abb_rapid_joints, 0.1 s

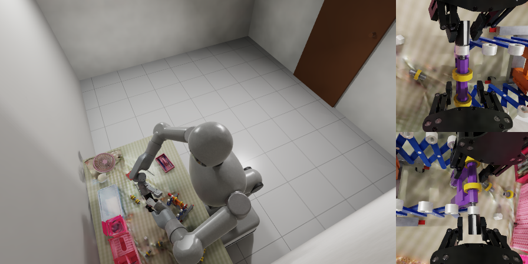R joints 55 45 -90 -74 13 -28 44, 381 -94 139, -9 74 -67, 83 43 36, 27. L joints -89 9 123 -91 -118 47 23, 341 -13 147, 4 -10 -99, -88 -47 1, 41. Camera 327 463 1615, -26 -56 -79, -90 43 0
T_ROB_R: MoveAbsJ [54.8,45.3,-90.1,-74.4,13.4,-28.4,44.2], vmax, fine, tool0;
T_ROB_R: g_MoveTo 26.5;
T_ROB_L: MoveAbsJ [-88.8,8.6,123.5,-90.8,-117.9,46.6,23.1], vmax, fine, tool0;
T_ROB_L: g_MoveTo 40.5;

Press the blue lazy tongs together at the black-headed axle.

T_ROB_R: MoveAbsJ [55.1,45.4,-90.0,-74.5,13.3,-28.2,44.1], vmax, fine, tool0;
T_ROB_R: g_MoveTo 0.0;
T_ROB_L: MoveAbsJ [-92.4,14.0,123.7,-98.6,-119.5,46.7,25.5], vmax, fine, tool0;
T_ROB_L: g_MoveTo 41.7;
